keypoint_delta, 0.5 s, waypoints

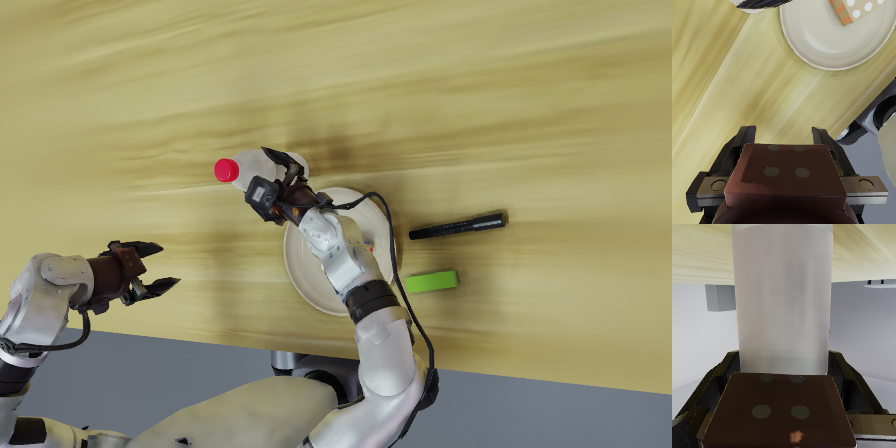R -508 669 7, -84 18 52, -53 -2 -85, 58. L -582 559 -123, 1 100 -1, 64 -1 -77, 48. Camera 785, -49 87 -9, 87 49 0

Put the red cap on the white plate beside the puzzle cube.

R438507413460500446503502476 L500500500497500503503499497
